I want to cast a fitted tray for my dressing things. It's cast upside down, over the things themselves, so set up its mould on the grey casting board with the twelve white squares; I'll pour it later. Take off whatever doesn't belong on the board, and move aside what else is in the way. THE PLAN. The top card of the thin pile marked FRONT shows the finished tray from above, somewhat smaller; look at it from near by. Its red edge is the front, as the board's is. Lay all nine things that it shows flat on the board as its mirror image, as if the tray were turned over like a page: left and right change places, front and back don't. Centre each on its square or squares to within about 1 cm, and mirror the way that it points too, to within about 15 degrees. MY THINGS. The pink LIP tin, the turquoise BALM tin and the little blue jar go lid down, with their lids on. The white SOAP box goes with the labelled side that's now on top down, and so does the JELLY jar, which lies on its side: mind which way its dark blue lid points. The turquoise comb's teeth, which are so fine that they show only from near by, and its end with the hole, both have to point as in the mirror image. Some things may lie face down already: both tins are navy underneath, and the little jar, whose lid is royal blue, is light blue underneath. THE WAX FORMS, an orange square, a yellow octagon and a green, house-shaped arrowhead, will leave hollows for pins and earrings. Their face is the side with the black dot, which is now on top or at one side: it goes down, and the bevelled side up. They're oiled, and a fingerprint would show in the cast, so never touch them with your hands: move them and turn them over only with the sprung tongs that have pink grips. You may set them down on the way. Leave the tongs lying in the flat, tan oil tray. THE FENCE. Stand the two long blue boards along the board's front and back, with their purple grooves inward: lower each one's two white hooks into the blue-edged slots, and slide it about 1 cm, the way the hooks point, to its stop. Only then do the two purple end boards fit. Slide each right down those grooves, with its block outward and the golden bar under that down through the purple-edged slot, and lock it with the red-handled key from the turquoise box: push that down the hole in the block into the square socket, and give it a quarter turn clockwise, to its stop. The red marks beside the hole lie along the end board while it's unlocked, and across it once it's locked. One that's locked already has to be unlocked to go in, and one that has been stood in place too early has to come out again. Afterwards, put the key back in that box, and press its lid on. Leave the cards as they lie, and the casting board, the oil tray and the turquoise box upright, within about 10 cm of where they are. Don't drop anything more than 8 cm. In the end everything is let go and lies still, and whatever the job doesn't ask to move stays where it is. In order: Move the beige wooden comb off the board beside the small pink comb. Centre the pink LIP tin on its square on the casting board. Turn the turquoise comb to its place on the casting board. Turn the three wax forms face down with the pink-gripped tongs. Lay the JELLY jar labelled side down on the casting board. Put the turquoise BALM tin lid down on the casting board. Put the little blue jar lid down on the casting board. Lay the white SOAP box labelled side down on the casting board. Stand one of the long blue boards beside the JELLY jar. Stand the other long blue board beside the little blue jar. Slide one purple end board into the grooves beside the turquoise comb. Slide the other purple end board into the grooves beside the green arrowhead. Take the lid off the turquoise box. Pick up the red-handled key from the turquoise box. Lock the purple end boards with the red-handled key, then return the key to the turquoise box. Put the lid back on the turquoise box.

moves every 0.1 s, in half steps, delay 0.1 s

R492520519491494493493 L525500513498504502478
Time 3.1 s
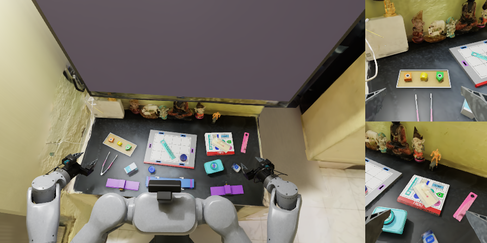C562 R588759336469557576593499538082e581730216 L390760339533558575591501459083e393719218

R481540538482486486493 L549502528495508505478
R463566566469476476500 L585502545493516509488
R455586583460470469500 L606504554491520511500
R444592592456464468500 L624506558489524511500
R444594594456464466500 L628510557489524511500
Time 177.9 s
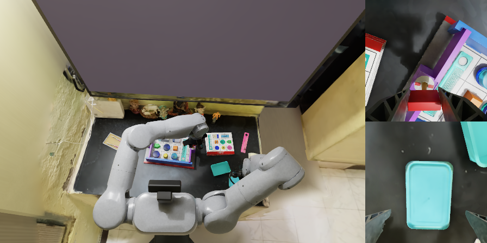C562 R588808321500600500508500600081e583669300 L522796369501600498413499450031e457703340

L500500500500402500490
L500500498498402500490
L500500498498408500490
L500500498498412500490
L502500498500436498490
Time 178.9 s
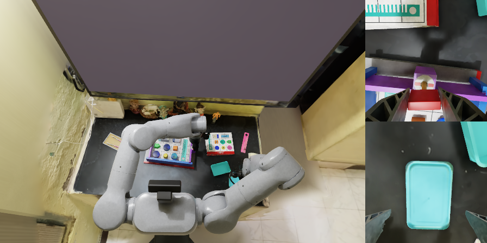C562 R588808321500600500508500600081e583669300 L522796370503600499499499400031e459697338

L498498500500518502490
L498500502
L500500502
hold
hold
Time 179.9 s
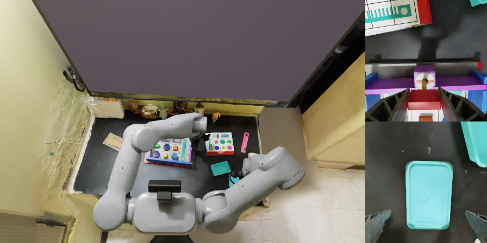C562 R588808321500600500508500600081e583669300 L522796370502600499488499401031e462695337

L500516498
L500510498
L500504500
hold
hold
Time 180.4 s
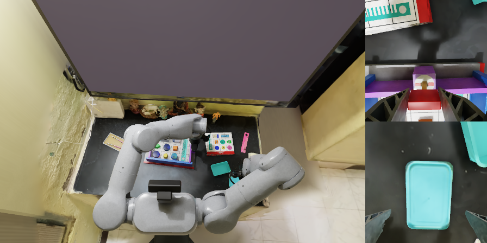C562 R588808321500600500508500600081e583669300 L522799370502600499488499401031e462697337

hold
L500500498500524500490
L500500498500546500490
L498498500502572500490
L498498500500592500490
L498498498500600500490e498506504
L498498498500600500490e489510507
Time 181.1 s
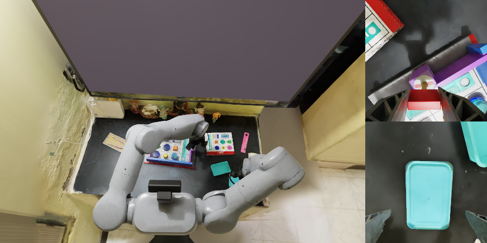C562 R588808321500600500508500600081e583669300 L521799370501600498432499427031e465695335

L501500494498598498490
L501500496500600500490
L498498498500596500490
L498498498500592500490e485512508
L498498498500566500490e478518513
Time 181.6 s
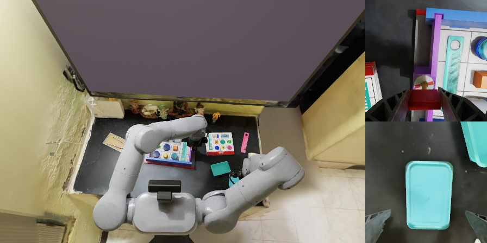C562 R588808321500600500508500600081e583669300 L521799369499600498401499513031e464695336

L501498494496542499490
L501498496498500500490
L502498498500464500490
L502498498500462500490e489512507
L502496500500468500490e485516508
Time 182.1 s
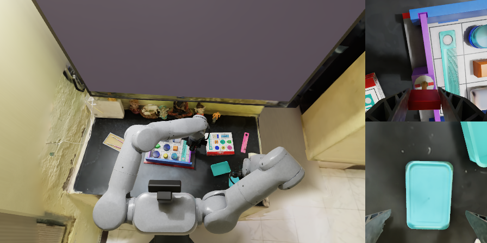C562 R588808321500600500508500600081e583669300 L521798369498600498402498522031e462697337

L502488496498480498490
L502480498498494498490
L500484500
L500492502
hold
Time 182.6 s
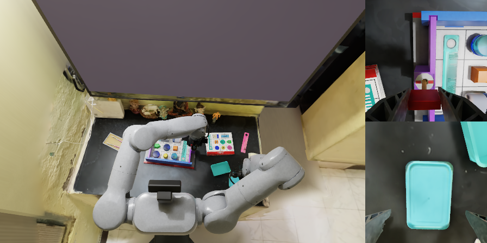C562 R588808321500600500508500600081e583669300 L521796369499600498401499511031e460698338

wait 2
L500478498
L500460500
L522454489511516491490
L542460473520534484490
L565488450529554475490e474468495
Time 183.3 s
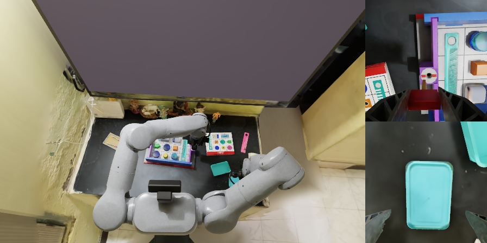C562 R588808321500600500508500600081e583669300 L524789368503600503402502519031e458693337

L578514439538566469490e476488501
L583528420537570466490
L581530421536570468490
L578534423536570470490
L579538421536572470490
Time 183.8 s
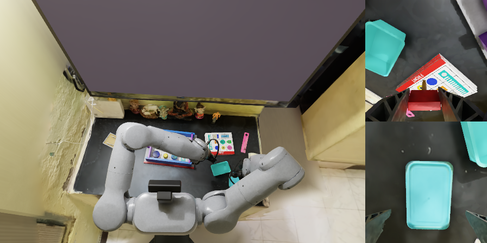C562 R588808321500600500508500600081e583669300 L547791354542587525434510574031e456691337

L572548428534564472490e531552508
L561560435529556475490e535568510
L532572458514530488490
L506580485502508498490
L501560496e501560510
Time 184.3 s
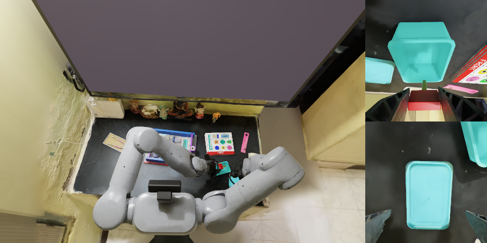C562 R588808321500600500508500600081e583669300 L562804340569570520474498597031e463703338

L499544496e491554511
L500520500
L500506500
hold
hold
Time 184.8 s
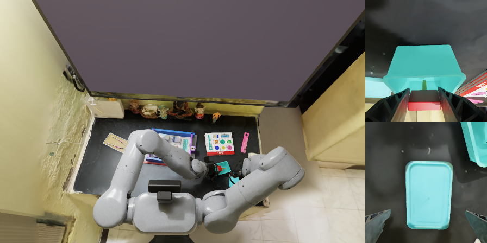C562 R588808321500600500508500600081e583670300 L562811340569570519475498597031e463711339

hold
R500520502 L500500500500500500514
R502540502 L500500500500500500507
R500552498 L500482500
R498554498 L500462500e473492509
R496540498 L502442502e465484510
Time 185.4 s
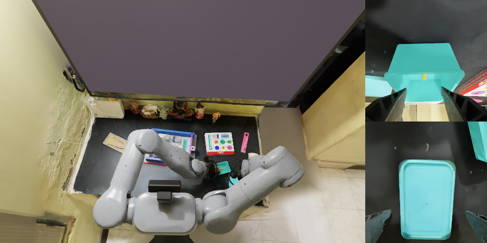C562 R589816321500600500508500600081e586675302 L561809340568570519475498597038e462710340

R499526496 L502434500
R500512498500502500475 L502444500
R500504500500502500475 L502456500
R500500502500500500485 L500478500
R500500502500500500490 L502492500
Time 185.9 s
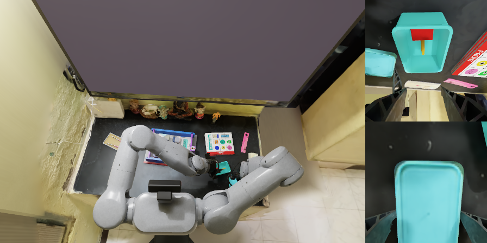C562 R588820321500600500508500600067e589679304 L562797340569570519475498597038e456705340

R500500502500500500490
R500500502500500500490
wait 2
R500474500 L478494495501500494532
R502448500 L456490494501502490532
R482428518500490502490 L422488494502504484519
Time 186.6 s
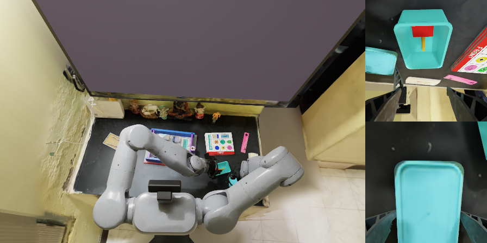C562 R588817320499600499509501600067e587677304 L559795339571568519475498597058e452704341

R461420533497480506490 L402482494503506478500
R432442560499468504490 L384482491503506476500
R411468579502460502490 L382480491503506476500
R400486574502462498490e478504533 L388484490501504478500
R411494567507470493490e477508537 L400484493501502480500
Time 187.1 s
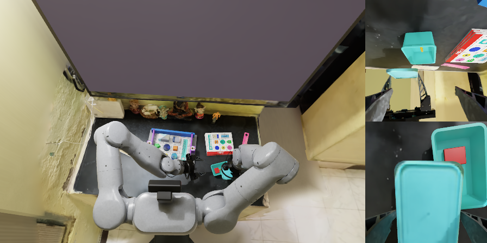C562 R573804333497600497485502599067e578668304 L535790337585550516482499598069e430701341

R441520539506482497490 L426490497500502486500
R474546511502492498490 L448494499501500492500
R497542496 L476496501
R499524496 L492500501
R500514500
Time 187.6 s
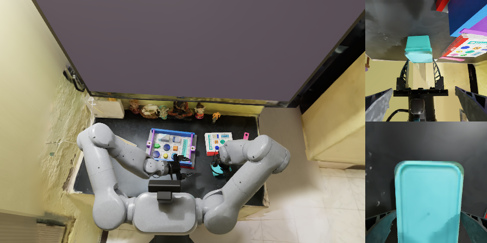C562 R563810340500600501474500597067e576673313 L521788336590541515484500599069e416700337

R500514500
R500508500
R500504500
R500504500
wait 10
R500494500
R500484500
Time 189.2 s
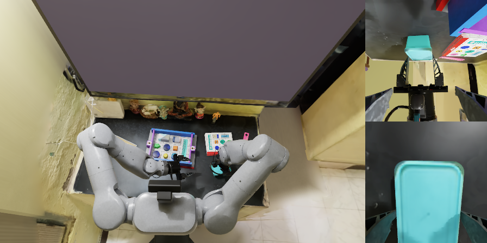C562 R563811340501600500474500597067e576674314 L521787336590541515483500599069e416700337

R500486500
R500494500
hold
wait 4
R500508500
R500516500
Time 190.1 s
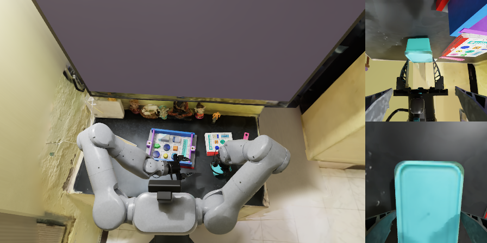C562 R563809340500600501474500597067e576673313 L521787336590541515483500599069e416700337

R500512502
R500504502
R499502504
R499502504
R499500504
R499500504
R499500504
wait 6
R499500504500500500514
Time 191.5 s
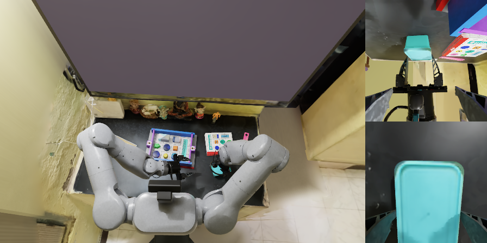C562 R563811339500600500474500597067e576674314 L521787336590541515483500599069e416700337

R499500504500500500512
R500500502500500500508
hold
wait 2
R500482498
R500462498
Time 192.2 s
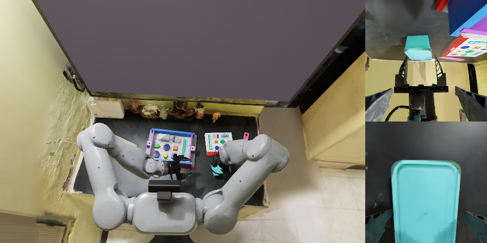C562 R563811340500600500474500597077e576674313 L521787336590541515483500599069e416700337

R502444502
R502434502
R501444504
R501456506e503478462
R502478502e507490479
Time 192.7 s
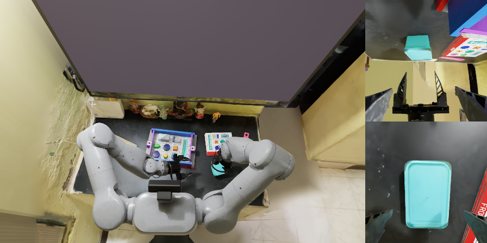C562 R563798340500600500474500597077e575666305 L521787336590541515483500599069e416700337

R500492502
hold
hold
hold
hold
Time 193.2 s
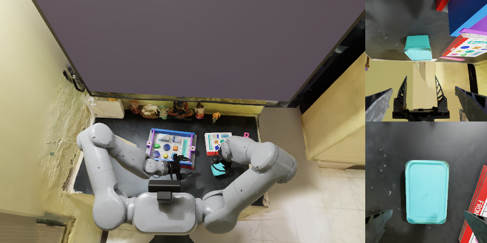C562 R563796340500600500474500597077e575665302 L521787336590541515483500599069e416700337

hold
hold
hold
hold
hold
